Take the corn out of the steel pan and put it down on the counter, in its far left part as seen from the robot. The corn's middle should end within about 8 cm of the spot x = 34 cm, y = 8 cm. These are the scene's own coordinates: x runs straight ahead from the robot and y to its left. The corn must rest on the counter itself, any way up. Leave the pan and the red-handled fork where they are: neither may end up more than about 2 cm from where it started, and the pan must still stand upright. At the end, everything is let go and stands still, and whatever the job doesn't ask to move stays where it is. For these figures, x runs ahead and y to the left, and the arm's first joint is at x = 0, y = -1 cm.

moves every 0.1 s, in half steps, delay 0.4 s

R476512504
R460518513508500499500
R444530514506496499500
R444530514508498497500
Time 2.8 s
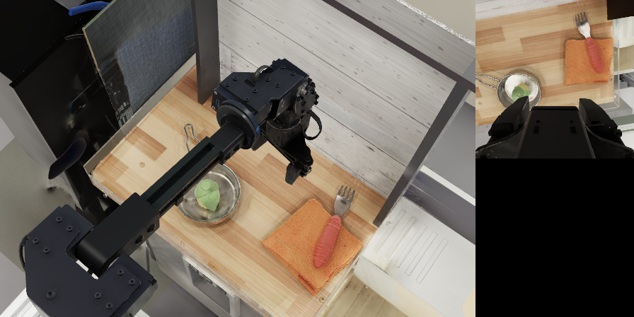C566 R513677331500600494433504574056

R444534514508498499500
R450538515508498499500
R460538515508500499500
R470534512508502499500
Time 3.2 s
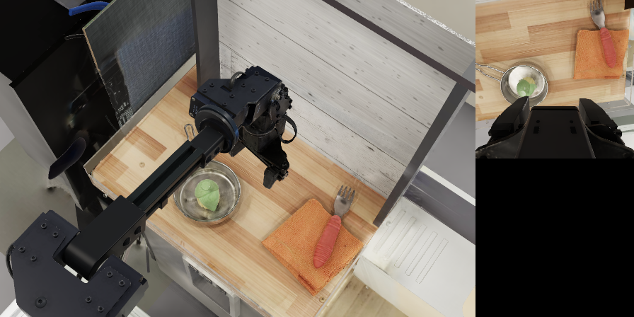C566 R505683332499600493430505571056

R475530510508502499500
R483518509506504501500
R490516510506504501500
R494516511508504499500
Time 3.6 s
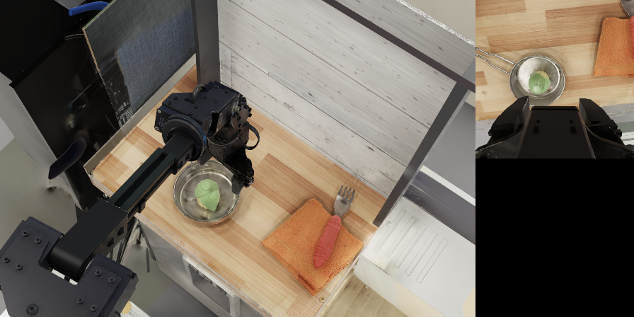C566 R496692333501600494427505568056

R494516509506506501500
R495516509504506501500
R497516509504506501500
R497514509506506501500
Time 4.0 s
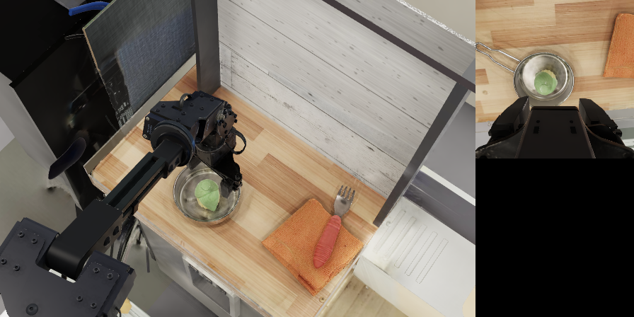C566 R493695333502600495426504567056

R495514509506506501500
R495512509506506501500
R497506509504506501500
R499502508504506501500
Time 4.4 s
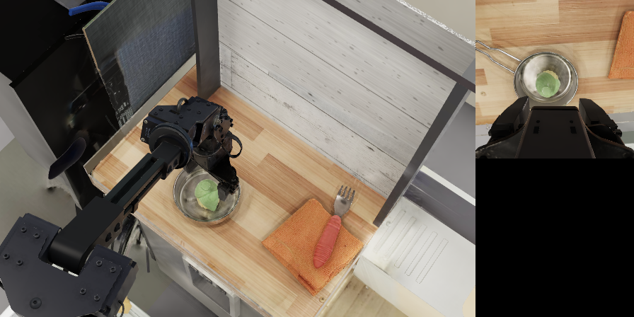C566 R492699333502600496425504566056

R501500508506506501500
R502498510506508501500
R502500510506506501500
R502498510506506501500
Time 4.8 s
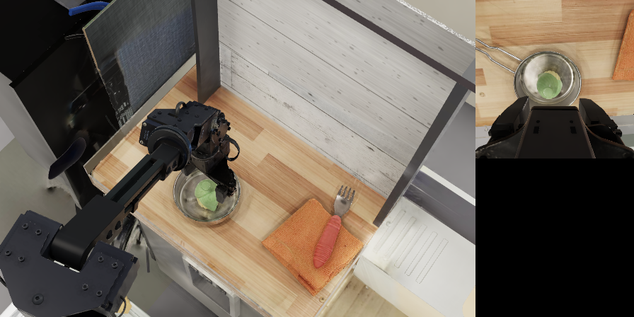C566 R491700333502600496425504566056

R503498506504506499500
R503500504
hold
hold
hold
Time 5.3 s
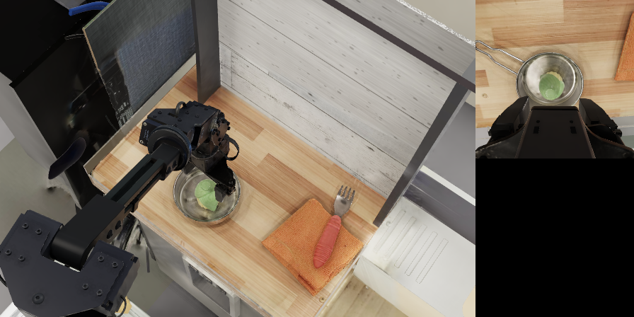C566 R491701334501600497426503567056

R498520502
R498536502
R497542496
R495534495
R495528495
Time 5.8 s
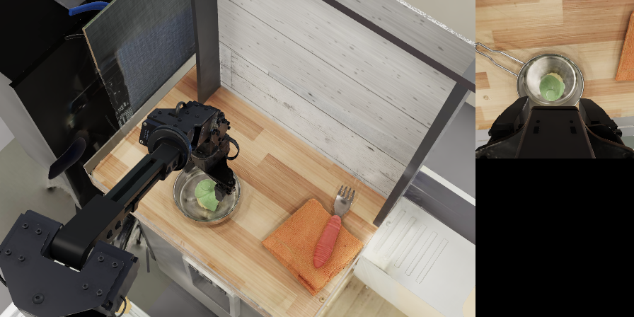C566 R491701335502600499426502568056

R497522496
R497520496
R497518496
R497518496
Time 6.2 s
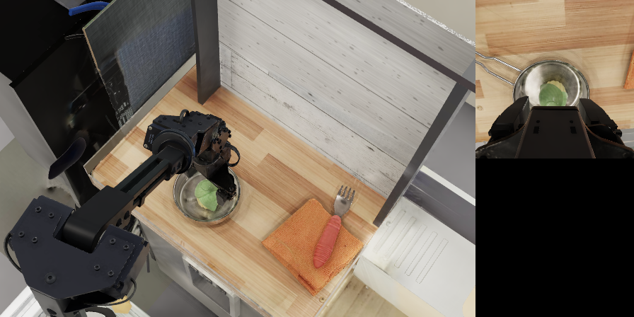C566 R491707335502600499427502568056

R497518496
R497516496
R497508496498498502460
R497504496498498502460
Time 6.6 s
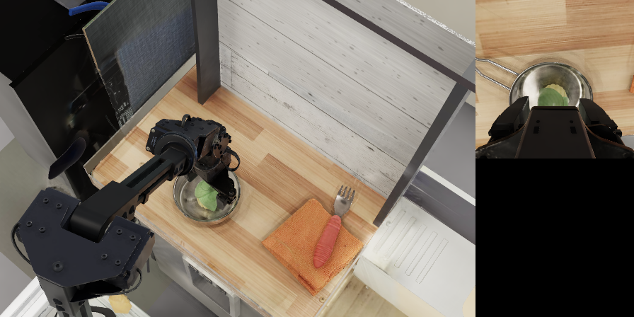C566 R491711335502600499427502568056

R497502496498498500460
R499502496498500500469
R499502496498498500470
R497502496498498500470
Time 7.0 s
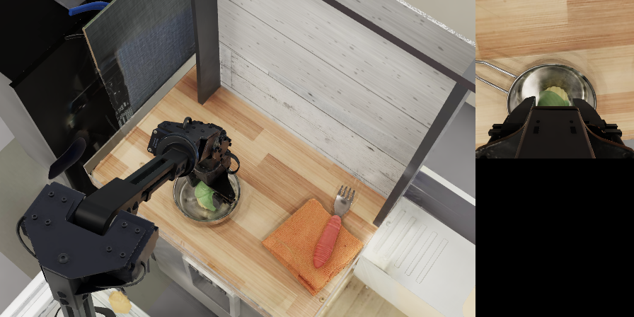C566 R491713335501600499428501569036

R499502496
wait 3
R500470500
R500442500
R512426534
R523420571506498497490
R529452584508500497490
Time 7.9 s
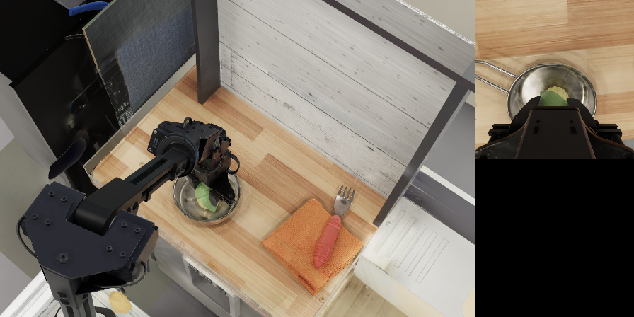C566 R491713335500600498428502569030

R526490579
R523508571
R514504546
R509520529
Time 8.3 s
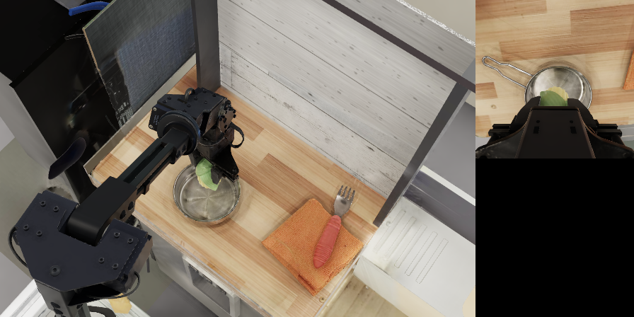C566 R492701341499600498427501568030

R510534525
R511536528
R508530525
R506520523
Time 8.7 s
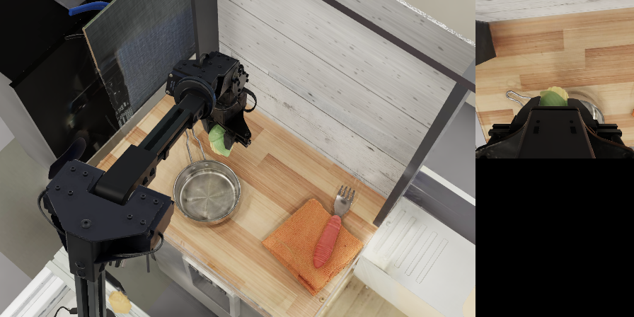C566 R496702352499600498427501569030

R505510519
R504508513
R504510509
R504508509
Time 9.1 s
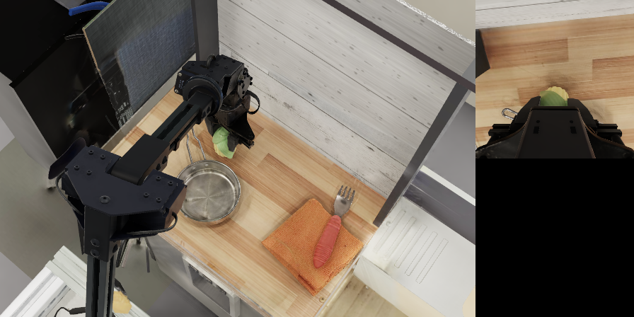C566 R497710355498600495427502568030

R503510508
R501510508
R501510508
R501510508
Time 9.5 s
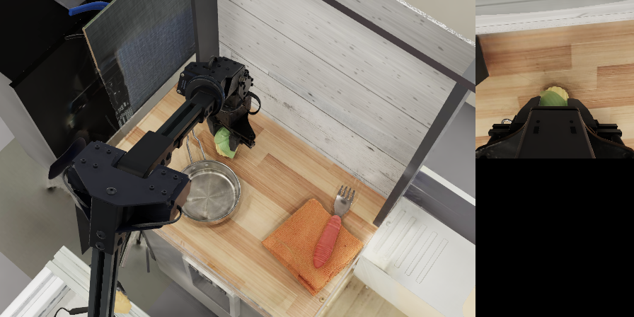C566 R497713356498600496427502568030

R501506506
R501506506
R501506506
R501506504
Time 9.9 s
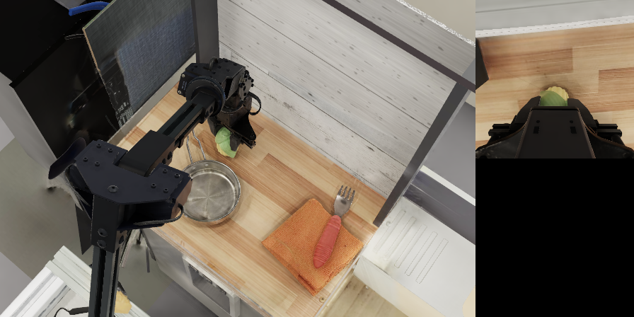C566 R498713357499600497427501568030

R501506504
R501504504
R500504502
R500506500
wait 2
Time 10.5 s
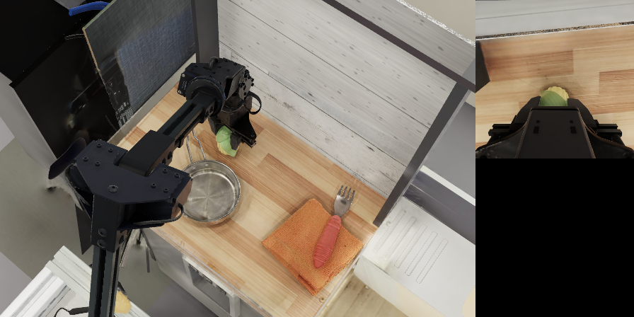C566 R498713357500600498427501569030

hold
hold
R500500500500500500526
R500500500500500500526
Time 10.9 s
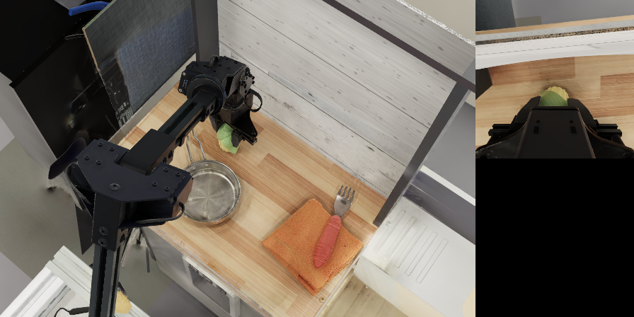C566 R498713359500600499427501569030

R498500500498500500521
R500488502
R500488500
R502492500
R502494500
R500468502
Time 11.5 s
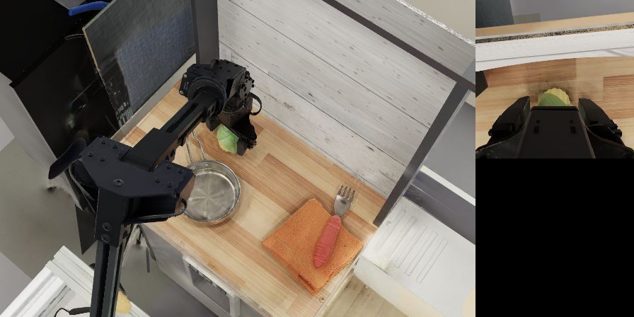C566 R498716358499600498427501569054

R500444500
R502418502
R503402504
R505436505
R503474504
R502496500
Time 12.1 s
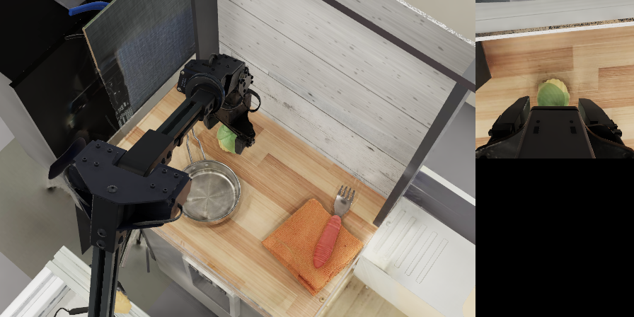C566 R497710357498600495427502569054

hold
hold
hold
hold
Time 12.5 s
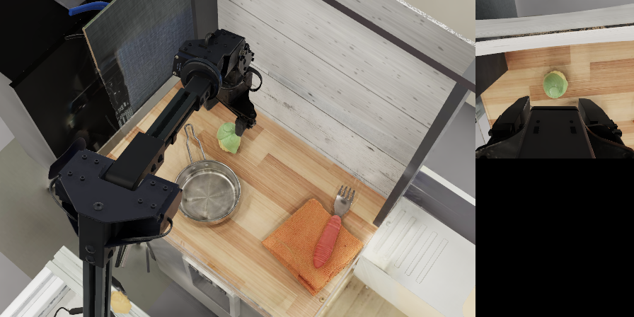C566 R497699358499600498428501569054

hold
hold
hold
hold
hold
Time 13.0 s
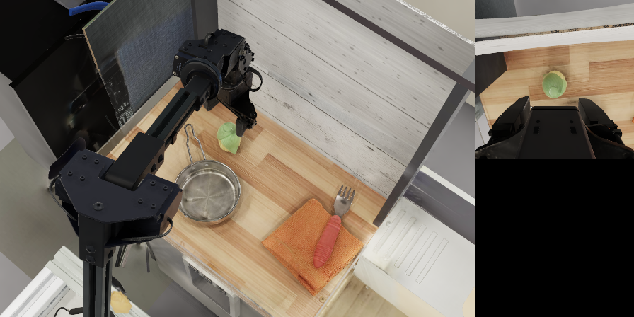C566 R498699358499600498427501569054

hold
hold
hold
hold
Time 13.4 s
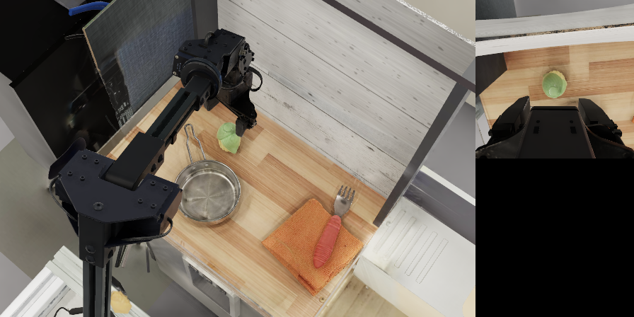C566 R498699358499600498427501569054

done
